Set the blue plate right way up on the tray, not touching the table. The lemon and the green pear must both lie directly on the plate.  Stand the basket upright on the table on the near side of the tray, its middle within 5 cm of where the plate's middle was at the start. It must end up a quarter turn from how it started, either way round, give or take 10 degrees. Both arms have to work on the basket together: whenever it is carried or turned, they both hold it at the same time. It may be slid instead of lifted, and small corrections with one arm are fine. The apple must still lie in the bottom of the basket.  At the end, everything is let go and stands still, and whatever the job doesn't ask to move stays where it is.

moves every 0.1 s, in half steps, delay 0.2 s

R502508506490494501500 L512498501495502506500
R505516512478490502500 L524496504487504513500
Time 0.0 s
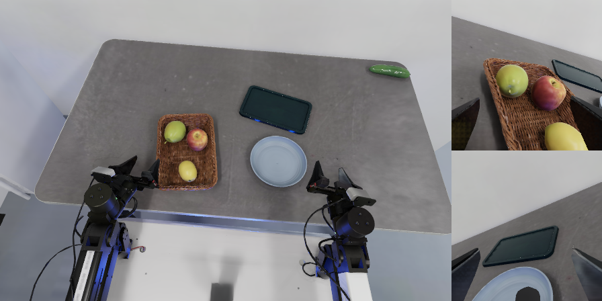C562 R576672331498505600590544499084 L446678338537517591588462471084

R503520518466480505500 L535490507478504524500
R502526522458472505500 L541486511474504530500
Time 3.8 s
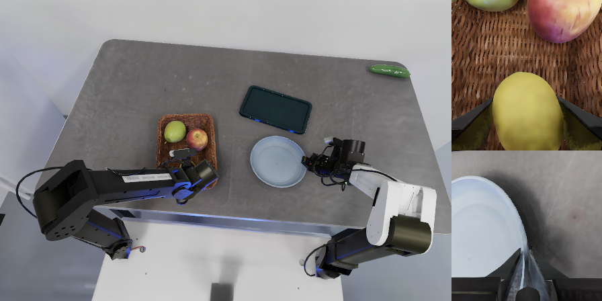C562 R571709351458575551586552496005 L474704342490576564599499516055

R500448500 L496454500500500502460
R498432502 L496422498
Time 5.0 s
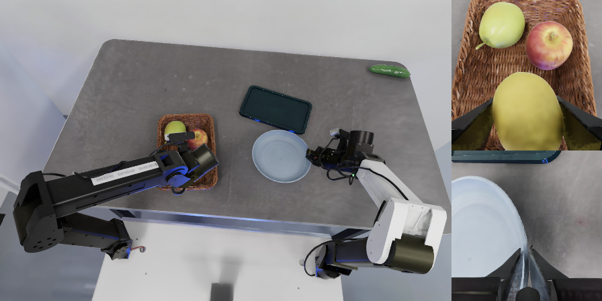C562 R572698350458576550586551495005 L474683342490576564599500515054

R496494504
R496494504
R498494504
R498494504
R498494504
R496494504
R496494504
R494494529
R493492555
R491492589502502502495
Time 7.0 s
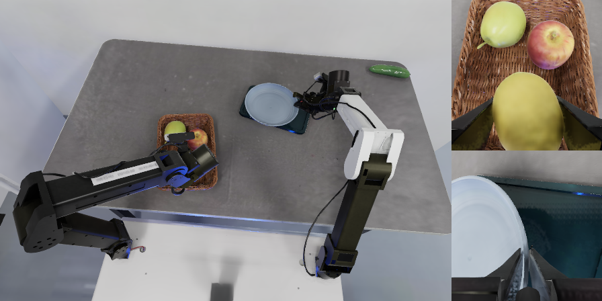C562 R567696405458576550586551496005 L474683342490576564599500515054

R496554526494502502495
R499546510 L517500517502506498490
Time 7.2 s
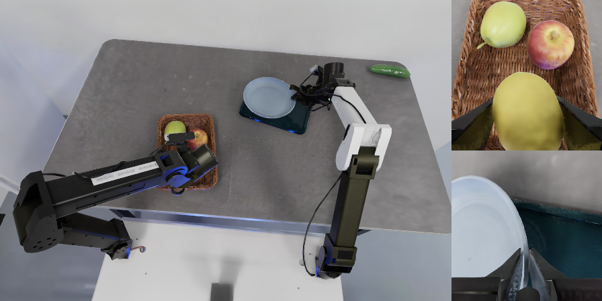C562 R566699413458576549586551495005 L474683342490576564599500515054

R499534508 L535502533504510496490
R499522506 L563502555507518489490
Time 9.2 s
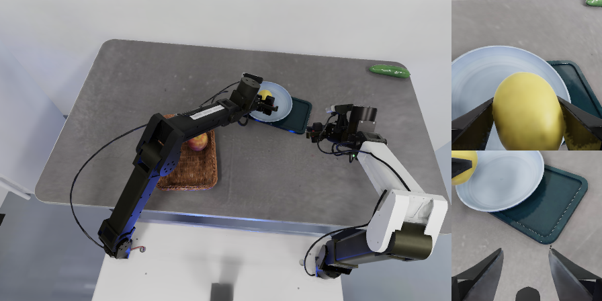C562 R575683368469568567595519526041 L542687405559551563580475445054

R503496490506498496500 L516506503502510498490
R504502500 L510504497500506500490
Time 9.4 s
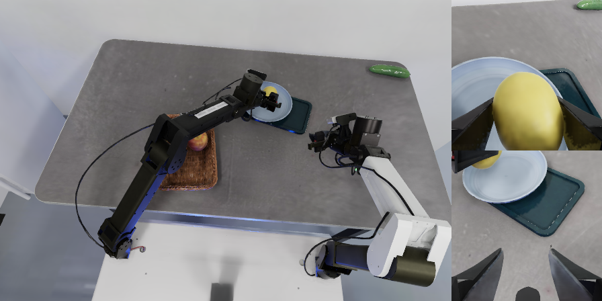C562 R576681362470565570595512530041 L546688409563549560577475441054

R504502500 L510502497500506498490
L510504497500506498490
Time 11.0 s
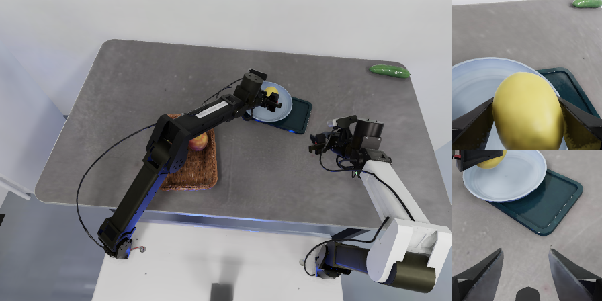C562 R576682361470564571595510531041 L547688409564549559575474439054

L539530507523502506490
L547554508523502508490
L545566512517502507490
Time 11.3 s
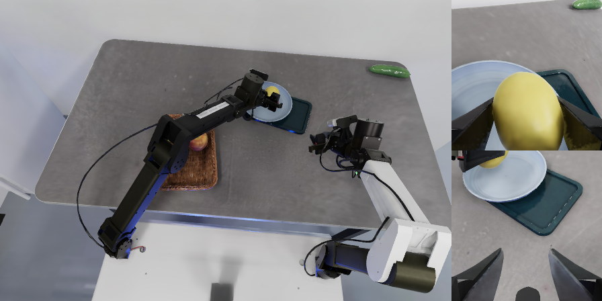C562 R576682361470564571595510531041 L549689410564547561575478438054

L530552518510500503490
L517538515
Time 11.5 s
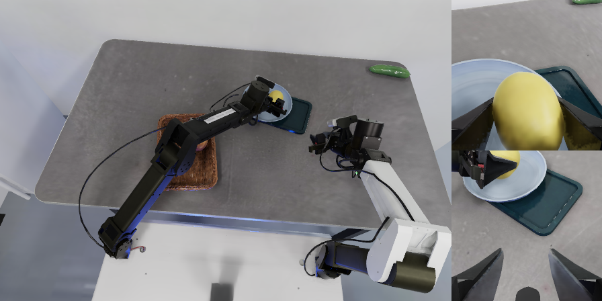C562 R576682361470564571595510531041 L554696410563546563575483436054

L513520509
L510516505
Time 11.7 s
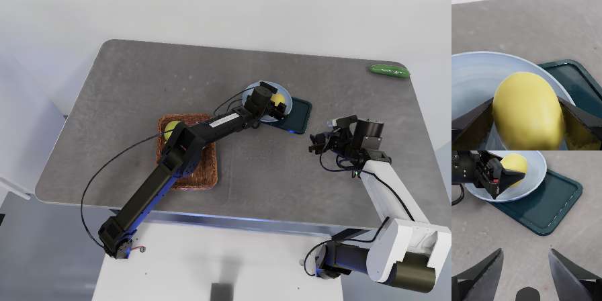C562 R576681361470564571595510531041 L556701411562545564576486436054

L508510501502502498520
L506506501502502498520
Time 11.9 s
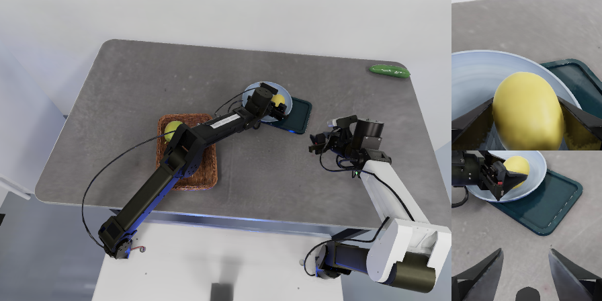C562 R576681361470564571595510531041 L557703412562545565576486437054

L506502500502502498516
L506504500
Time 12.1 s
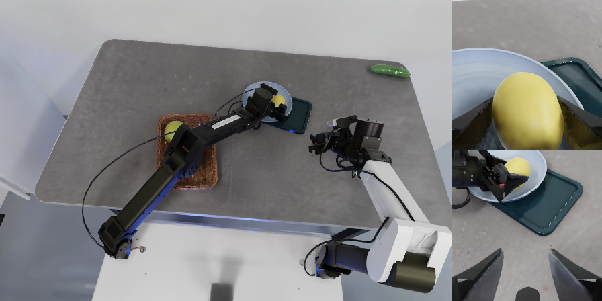C562 R576681361470564571595510531041 L557703412562545565576486437064

L495482492
L487462487
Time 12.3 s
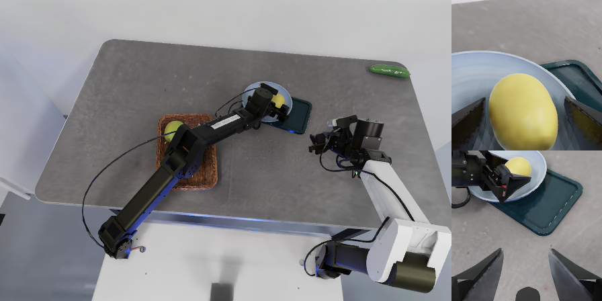C562 R576681361470564571595510531041 L557703413562544565576486437073

L470418478502502500500
L456388474
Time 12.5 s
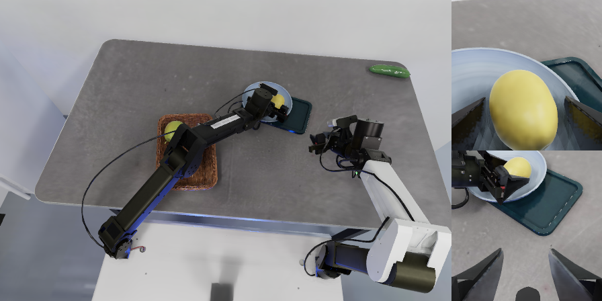C562 R576681361470564571595510531041 L556702411562545564576486437073

L423402462503502508500
L398432450501502516500
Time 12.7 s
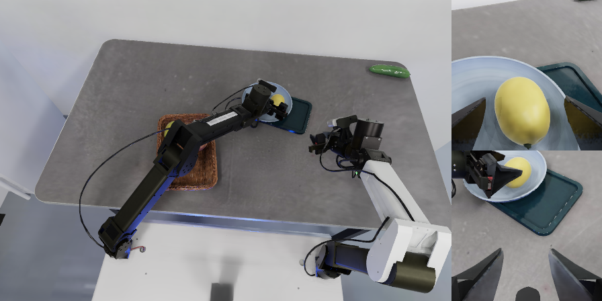C562 R576681361470564571595510531041 L553693409562545565576487437073

L379476444500502526510
L373500442502502530510
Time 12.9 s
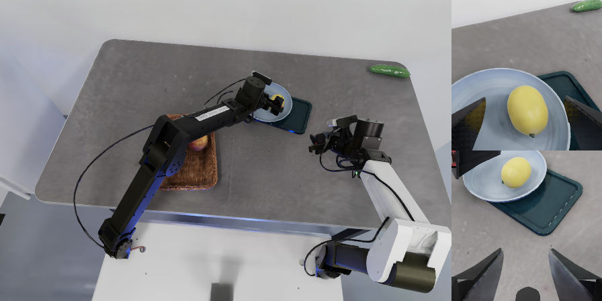C562 R576681361470564571595510531041 L544683405560546565577489437073

L371510443502502530506
L369508445502502530500
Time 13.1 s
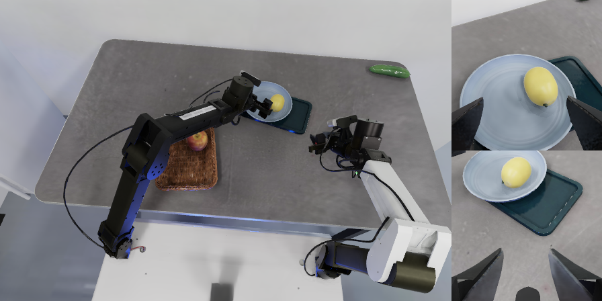C562 R576681361470564571595510531041 L532681399556551565577495437079

L369504447504502530500
L369506445502504530500
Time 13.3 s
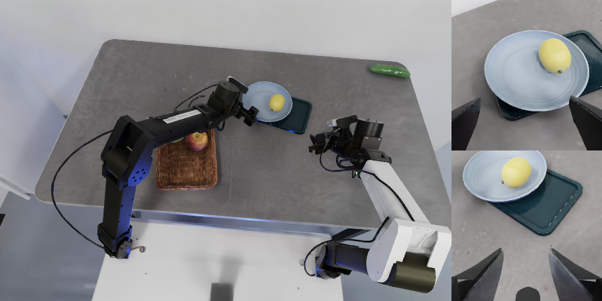C562 R576681361470564571595510531041 L519682393551556565577503437082

L369508443503504532500
L369506443503504532500
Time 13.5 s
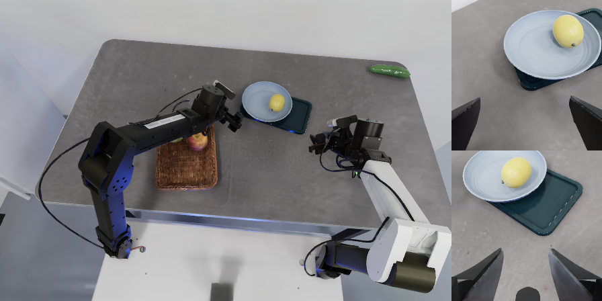C562 R576681361470564571595510531041 L506682388545560566577511437082

L371506443502502530500
L371508443500502530500
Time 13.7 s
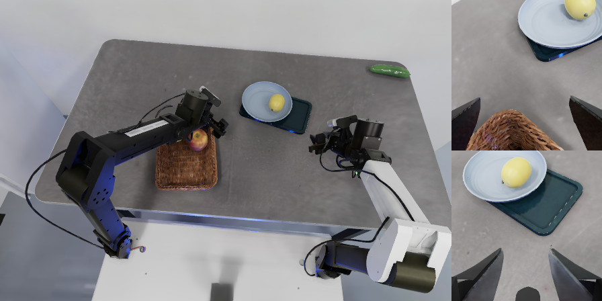C562 R576681361470564571595510531041 L493683382539564566575519437082

L396508453500504526500
L419506463500504520500
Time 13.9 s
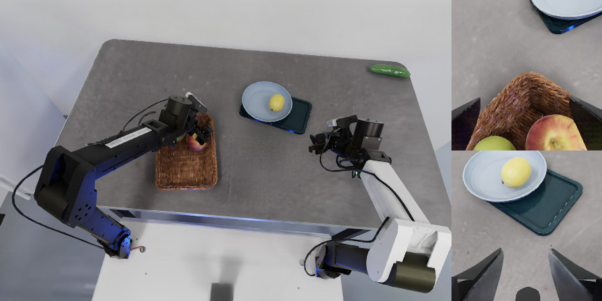C562 R576681361470564571595510531041 L480683376533567567573526437082

L446504472499504514500
L460502479501504510500
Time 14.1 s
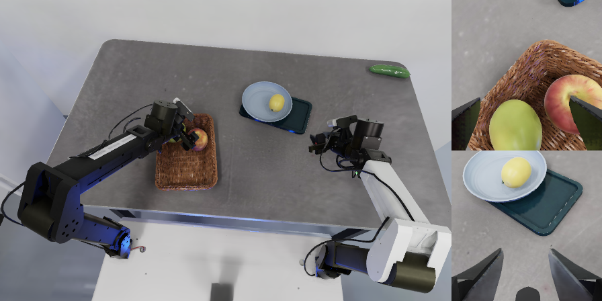C562 R576681361470564571595510531041 L469684372527569567571533437082

L481502488500504504500
L496502494
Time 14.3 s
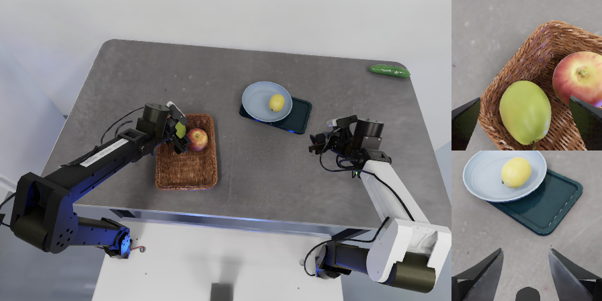C562 R576681361470564571595510531041 L465684370524570567569536437082

L504500498
L506500500
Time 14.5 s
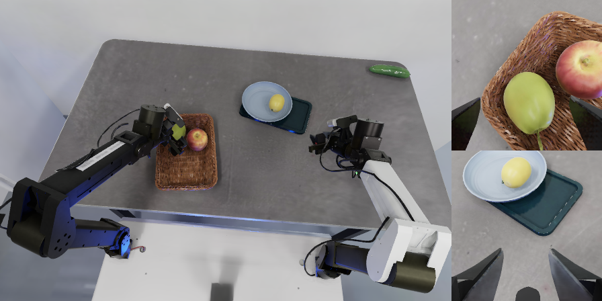C562 R576681361470564571595510531041 L462684369523571567568538437082

L506500500
L506498500
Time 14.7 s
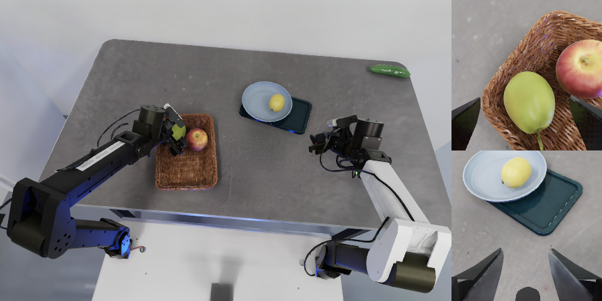C562 R576681361470564571595510531041 L462684369523571567568538437082

L506498500
L506498500
L506498500
L506498500
L506498500
L504498500
hold
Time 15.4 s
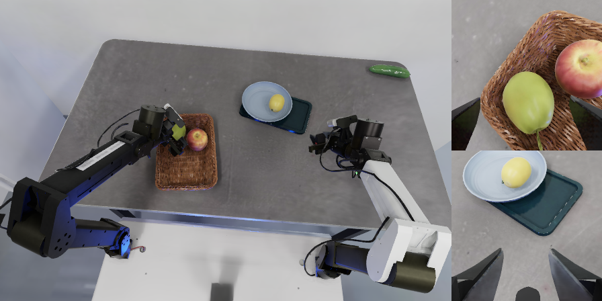C562 R576681361470564571595510531041 L462685369523571567568538437082

hold
hold
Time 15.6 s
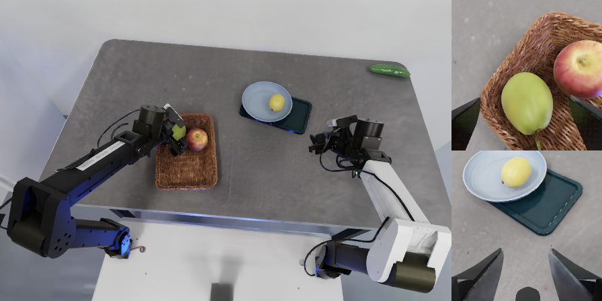C562 R576681361470564571595510531041 L462685369524571566567537436082

hold
hold
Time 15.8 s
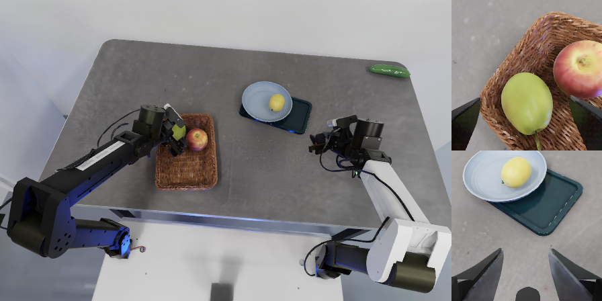C562 R576681361470564571595510531041 L462685369524571566567537436082

hold
L501522510506500496500
L502546522511500491500
L499568532509500491500
L497570540507502493500
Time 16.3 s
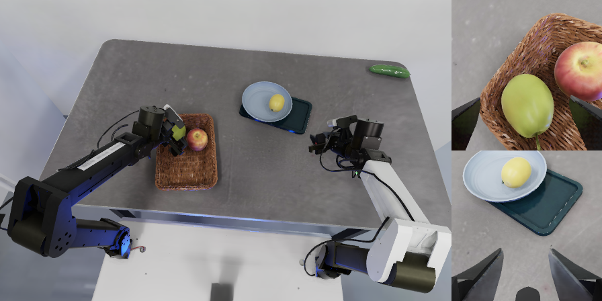C562 R576681361470564571595510531041 L462687370525569568568537437082

L499552536508502495500
L500538528506502498500
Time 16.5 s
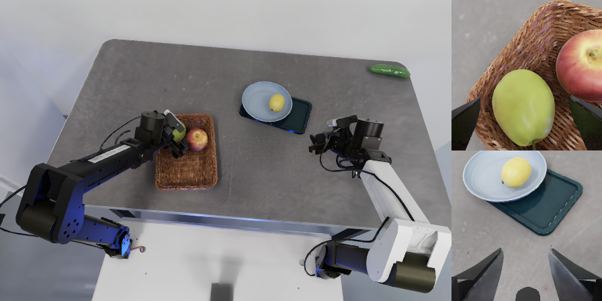C562 R576681361470564571595510531041 L462695373527568569569536437082

L500524520
L499522512
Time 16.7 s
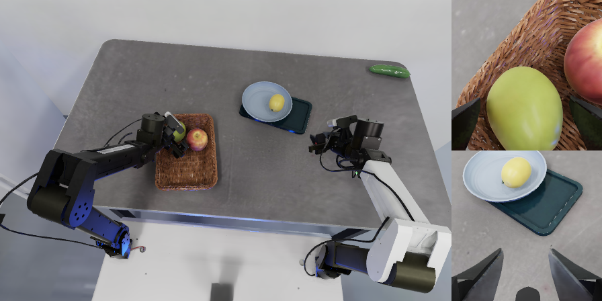C562 R576681361470564571595510531041 L462700376528566570569537438082

L500512504500500500460
L500506500500500500460
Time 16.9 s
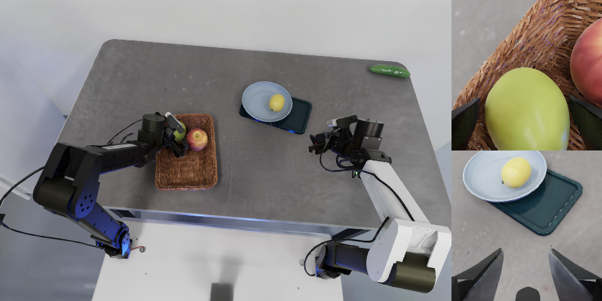C562 R576681361470564571595510531041 L462702378528565570569537438082

L500502498500500500460
L500504498500500500460
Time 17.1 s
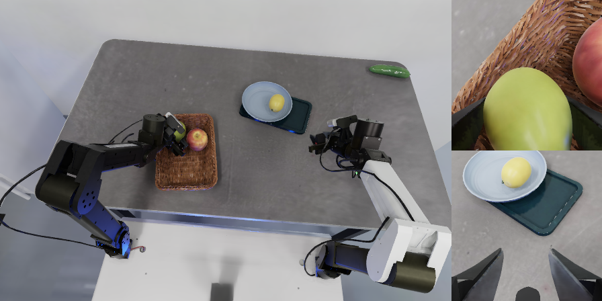C562 R576681361470564571595510531041 L462703378528565570569537438070

L500480498500500500460
L500456498498500500460
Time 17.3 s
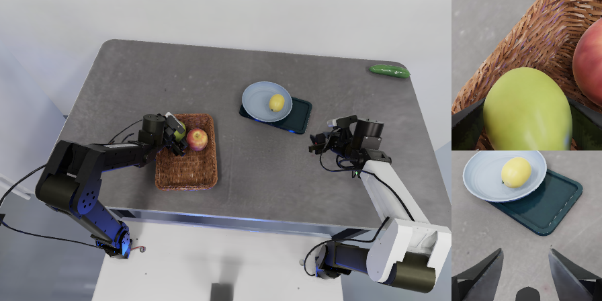C562 R576681361470564571595510531041 L462703378528565571569537438069

L500422498
L500408496
